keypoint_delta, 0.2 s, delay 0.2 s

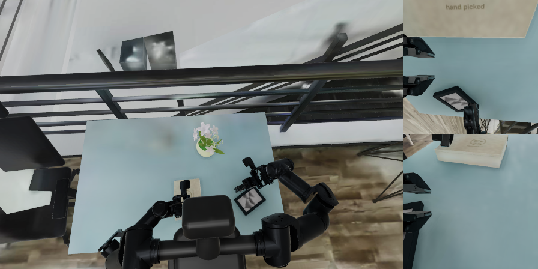R 198 1354 209, -57 78 -24, 72 62 30, 29. L 14 1333 123, 68 73 10, 72 -68 9, 29. Camera 1416, -1 93 38, 100 1 0

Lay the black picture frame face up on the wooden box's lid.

R540500509505498485509503494 L549508487505494502500502500
